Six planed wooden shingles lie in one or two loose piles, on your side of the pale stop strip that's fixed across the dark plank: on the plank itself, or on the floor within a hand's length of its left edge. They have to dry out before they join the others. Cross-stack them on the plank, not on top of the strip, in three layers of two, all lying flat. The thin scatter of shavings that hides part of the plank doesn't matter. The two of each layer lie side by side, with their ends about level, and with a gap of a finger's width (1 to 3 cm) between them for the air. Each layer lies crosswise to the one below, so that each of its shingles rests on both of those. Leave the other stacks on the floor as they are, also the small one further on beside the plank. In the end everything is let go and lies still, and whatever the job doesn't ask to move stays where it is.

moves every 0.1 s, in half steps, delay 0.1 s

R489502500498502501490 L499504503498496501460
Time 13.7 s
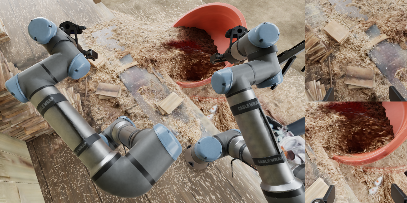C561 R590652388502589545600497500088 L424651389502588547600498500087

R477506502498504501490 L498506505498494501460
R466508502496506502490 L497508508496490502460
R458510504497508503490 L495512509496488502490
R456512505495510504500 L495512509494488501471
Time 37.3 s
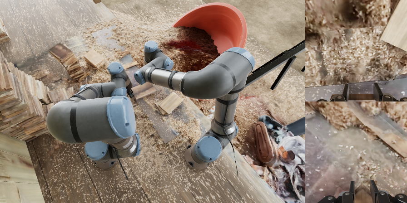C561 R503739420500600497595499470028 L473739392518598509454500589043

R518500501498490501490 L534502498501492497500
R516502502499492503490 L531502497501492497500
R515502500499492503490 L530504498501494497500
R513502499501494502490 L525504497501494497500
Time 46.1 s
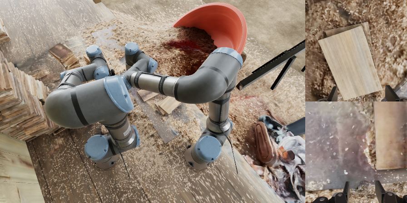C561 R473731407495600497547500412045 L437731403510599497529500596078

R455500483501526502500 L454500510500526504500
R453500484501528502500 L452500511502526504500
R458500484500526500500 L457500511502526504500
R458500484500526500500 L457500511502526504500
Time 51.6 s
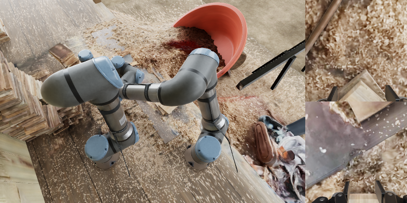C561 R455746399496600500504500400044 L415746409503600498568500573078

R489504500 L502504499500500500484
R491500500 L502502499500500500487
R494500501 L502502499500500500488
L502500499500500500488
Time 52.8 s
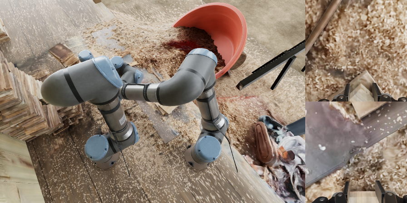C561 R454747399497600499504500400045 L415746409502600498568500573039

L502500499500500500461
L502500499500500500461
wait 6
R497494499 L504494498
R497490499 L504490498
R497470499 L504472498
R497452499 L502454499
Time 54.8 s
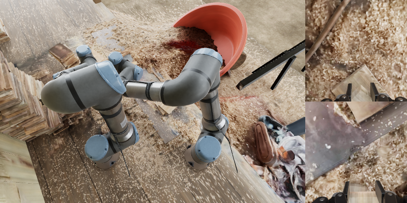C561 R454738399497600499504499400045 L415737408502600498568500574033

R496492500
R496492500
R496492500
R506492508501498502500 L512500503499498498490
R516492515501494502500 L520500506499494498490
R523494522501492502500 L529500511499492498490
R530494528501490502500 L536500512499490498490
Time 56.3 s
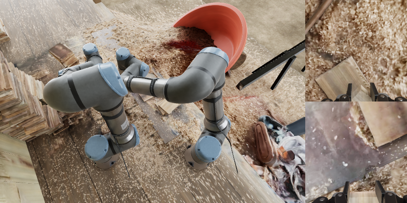C561 R465738407498600499515500401045 L425736412503600498559500580033

R536494530501488502500 L542500514499488498490
R536494530501488502500 L542502514499490498490
R536494530501488502500 L542502514499490498490
R529494524501490502500 L534502513499492498490
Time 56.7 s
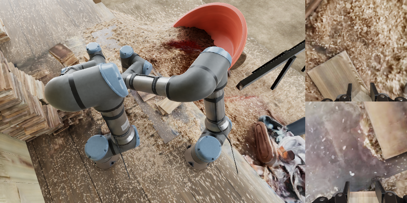C561 R469738411498600499519500402045 L429737414503600498555500583032

R529494524501490502500 L536500512499490498490
R530496524501490502500 L536500512499490498490
R532496527499490503500 L539500513499490498490
R535496528499488503500 L542500514499490498490
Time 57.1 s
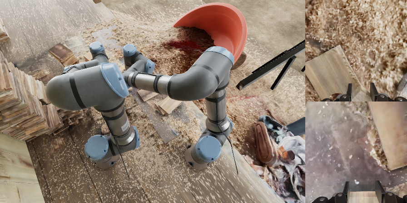C561 R473738414498600499523500403045 L433737415503600497552500585032

R536496530499488503500 L542500516499488498490
R536496530501488502500 L542500516501488497490
R536496530501488502500 L542500516501488497490
R533496529501488502500 L541500517501488497490
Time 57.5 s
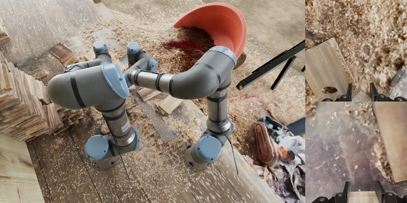C561 R478738417497600499528500404045 L438737417504600497548500588031

R535496528501488502500 L541500517499490498490
R536496530501488502500 L542500516499490498490
R536496530501488502500 L542500516499488498490
R534496531500488500500 L544502515499488498470
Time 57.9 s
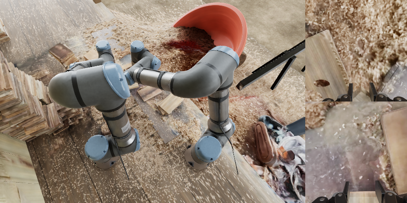C561 R483738421497600499533500405045 L443737418504600498544500590029

R534498531500488500500 L544502515499488498471
R534498531500488500500 L545502517499488498471
R536498530501488502500 L545502517499488498490
R536498530501488502500 L545500517501488497490
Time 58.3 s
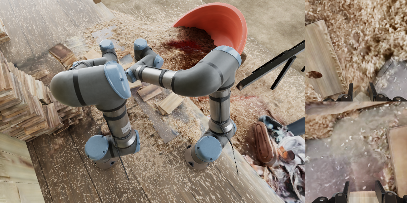C561 R487738425498600499537500407045 L447737420505600498539500592029

R536500530499488503500 L545500517501488497490
R534500531499486503500 L545502517501488497490
R534500531499486503500 L545502517501488497490
R534500531500486500500 L545502517499488498490
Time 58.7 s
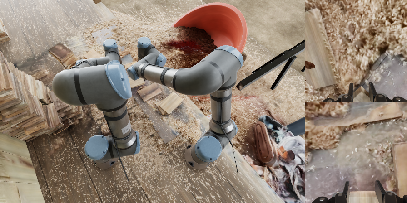C561 R492738428497600499542500409045 L452737422506600498534500594028

R533500529500488500500 L542502516499490498490
R529502526500490500500 L541502517500490500490
R529502524500490500500 L537500514499492498490
R525502522501490502500 L534500513502492499490
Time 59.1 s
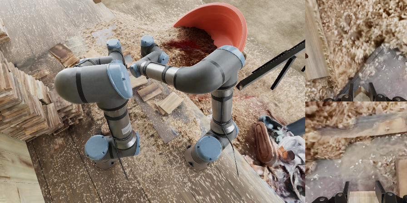C561 R496738432498600498546500411045 L457738423506600498530500596028

R522500521501492502500 L532500512501492497490
R519500518501492502500 L529500511501492497490
R516500515501494502500 L525500511502494499490
R513500514499494503500 L522502510
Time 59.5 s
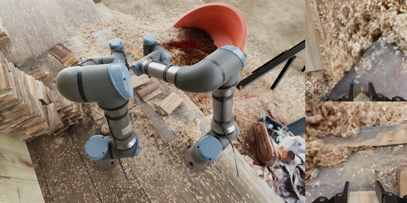C561 R499738434498600498549500413045 L460738424506600498526500596026

R512500512 L520502511500496500490
R509502511498494501500 L519502509
R509502509 L518502510500496500490
R508502507 L517502508
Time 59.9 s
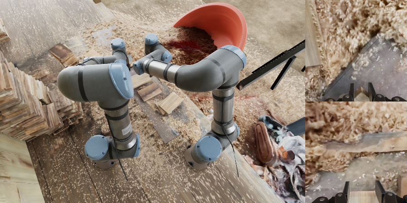C561 R501739436497600498551500414045 L462738425506600498525500597026

R508502507 L515502509
R505502506501496502500 L514502507501496497490
R505502506 L514502507
R505502506 L512500508
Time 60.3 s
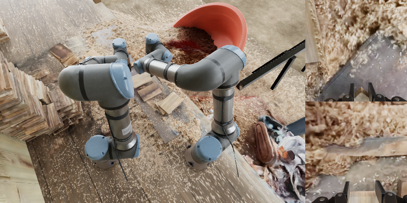C561 R502739437498600498552499415045 L464739425506600498523500597025

R504502505 L512500508
R504502505500496500500 L511500506
R503502503 L511500506500498500490
R503502503 L511500506
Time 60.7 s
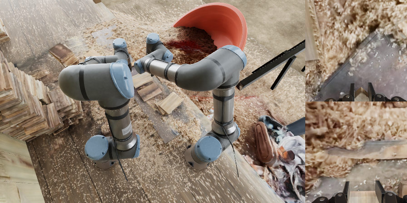C561 R503739438497600498553500415045 L465739426507600498522500597025

R502500504 L511500506
R502500504 L510500507
R501502502 L507502506
R499504503 L507504506
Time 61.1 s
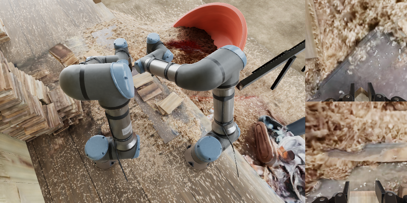C561 R504740438498600498553500415045 L466739426506600498522500598024

R498506501 L506504504
R498506501 L504506505
R496504500 L504504505
R496502500 L504502505
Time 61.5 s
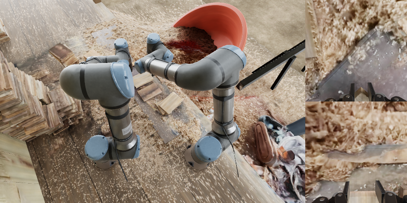C561 R504740438498600498554500416045 L466740426506600498522501598024

R495502498 L503502503
R495500498 L503500503
R495500498 L503500503
R495500498 L503500503
R495500498 L503500503
R497500497 L503500503
R492508501499498503500 L500508504502498499490
R487516506 L495516509
R487520506 L497520508
R487520506 L496520506
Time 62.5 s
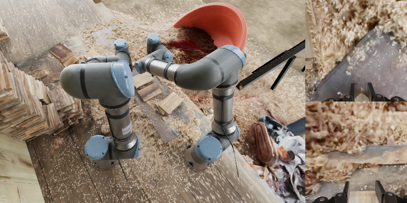C561 R504742439498600498554499416045 L466741427506600498521500598024

R490516502 L498516505
R491512500 L500514504
R493508499 L502510504499498498518
R493504499 L502506504499500498518
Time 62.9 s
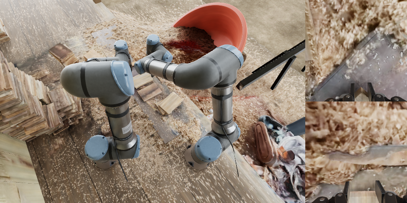C561 R503744440498600498554499416045 L465743427506600499521500598024

R495502498 L503504501499500498518
R495502498 L503502503499500498518
R497500497 L501500502500500500512
hold
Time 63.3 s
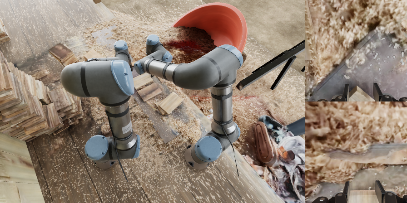C561 R503744439497600498554500416045 L466744427507600498520500598042

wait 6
R503496503 L501496502
R507494506 L501494502
R503468503500498500500 L497468499
R501442502 L497444497
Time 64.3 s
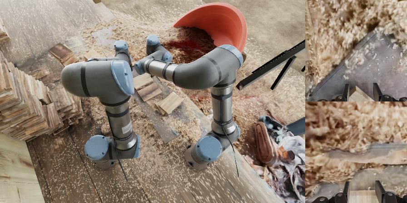C561 R503744439497600498554500416045 L465743427507600498520500598042

R487442495502498499533 L486444493
R477452488502498499534 L477452488
R467468484502498499534 L469468485500498500500
R462480480500498500534 L464480483
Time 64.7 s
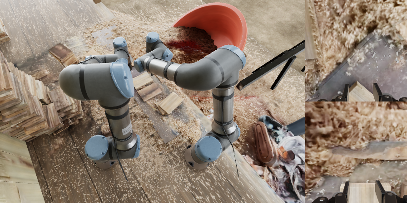C561 R501738438497600498555500417055 L464737427507600498520500598042

R460486479500498500522 L462488480
R458490480500498500507 L461492478500496500500
R457490478 L461494478
R460492479 L464496479
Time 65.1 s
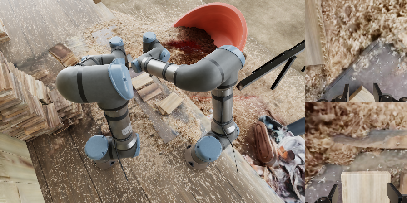C561 R497736436497600498556500417078 L459736425506600499519500598042

R460492479 L462496480
R460494479 L462496480
R457494478500498500500 L460498481501498502500
R457496478 L460498481
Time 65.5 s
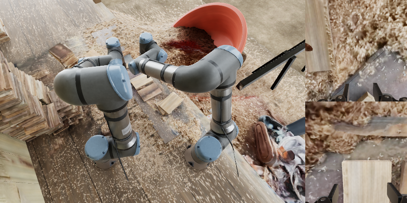C561 R492736433497600498557500418078 L455735422506600499518500598042

R457496478 L460498479
R457496478 L460498479500498500500
R457496478500498500500 L460498479
R460496481 L465498481500496500500
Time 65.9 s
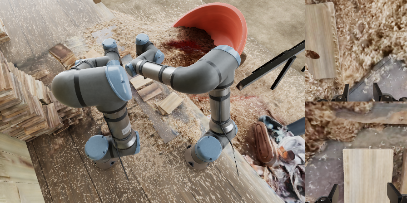C561 R487736430497600498557500418078 L450735420506600499518500598042

R460496481 L465498481
R460498481 L464498479
R460498479500498500500 L462498480
R457500478 L460498479
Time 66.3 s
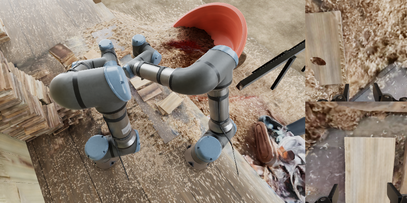C561 R482735427497600498558500419078 L446735418506600499516500599042

R457500478 L460500479501498502500
R456500476500498500500 L459500477
R456500476 L459500477
R460500479 L461500478
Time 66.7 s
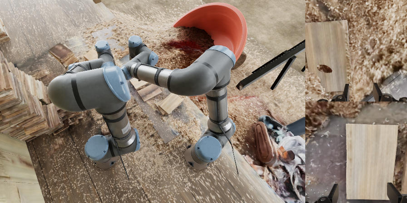C561 R477735425497600498559500419078 L442735416505600499516500599042

R458502480500498500500 L460498479500496500500
R458502480 L460498479
R458502480 L460498479
R457502478500498500500 L459500477
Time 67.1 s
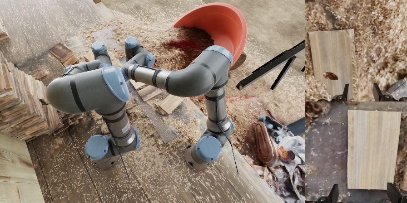C561 R472735422497600498559500420078 L436735414505600499515500599042

R457500478 L459500477
R455500479500496500500 L459500477501498502500
R455500479 L459500477
R460502479 L462500480
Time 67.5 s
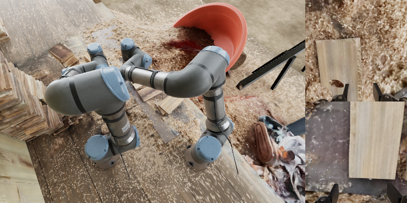C561 R467735419497600498561500420078 L431735411505600499514500599042

R460502479 L462500480
R460502479 L460500479500498500500
R458502480499498498500 L460500479
R458502480 L459500477500496500500
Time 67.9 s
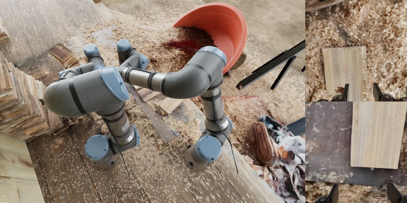C561 R462735417497600498561500421078 L426735409504600499513500599042

R458500480 L460500479
R460500481 L461500478
R464500483 L465500481
R467502484 L468500482
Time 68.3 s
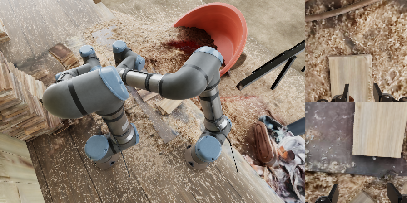C561 R457735414497600497562500421078 L422735407504600500512500599042

R470502487502498499500 L470500483
R473502488 L474500486500498500500
R481502491 L481500487
R481502493 L482500489
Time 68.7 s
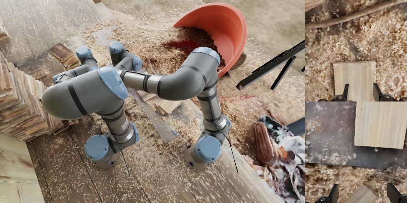C561 R453735412497600498562500422078 L418735405504600500512500599042

R484502494 L484500490
R482502495 L484500490
R484502494 L484500490
R484500494 L484500490
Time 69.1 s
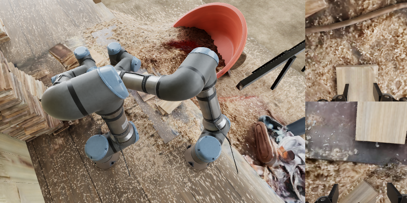C561 R451735411497600498563500422078 L416735404504600500511500599042

R487500495 L487500491
R487502495 L488500492
R489502496 L490500492501498502500
R489502496 L490500493
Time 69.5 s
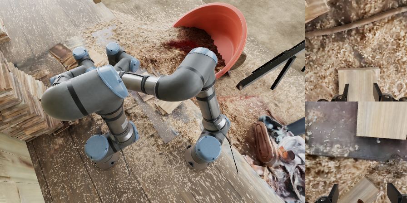C561 R450735410497600498563500422078 L414735404504600500511500599042

R490502498 L492500493
R492502497 L492500493
R492502497 L492500493
R493502499500498500500 L493500494
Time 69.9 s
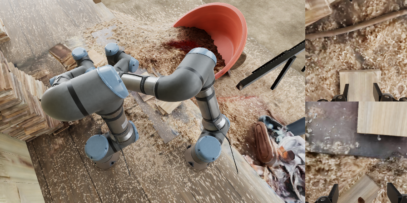C561 R449735410497600498563500422078 L413735403503600500510500599042

R493502499 L493500494
R493502499 L493500494
R492502497 L493500494
R492502497 L493500494
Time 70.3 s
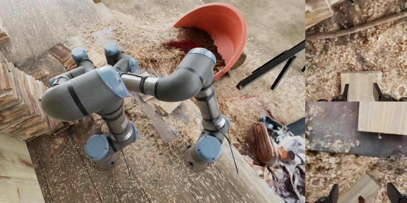C561 R448735409497600498563500423078 L412735402503600500510500599042

R492502497 L493500494
R492500497 L493500494
R493500499 L493500494
R496500500 L496500495
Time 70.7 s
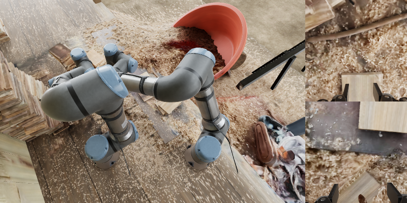C561 R447735409497600498564500423078 L412735402503600500510500599042

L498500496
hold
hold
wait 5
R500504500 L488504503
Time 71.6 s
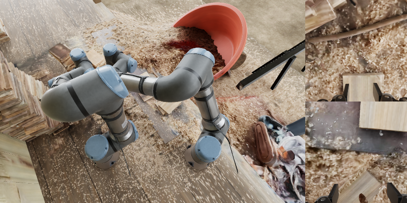C561 R446735409497600498563500423078 L411735402503600500510500599042

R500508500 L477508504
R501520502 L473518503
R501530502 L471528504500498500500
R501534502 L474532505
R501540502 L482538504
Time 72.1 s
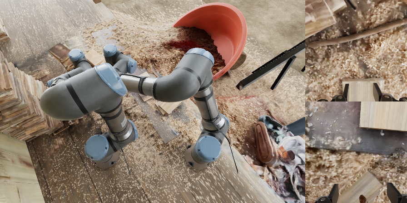C561 R446737409497600498563500423078 L408737402503600500510499600042

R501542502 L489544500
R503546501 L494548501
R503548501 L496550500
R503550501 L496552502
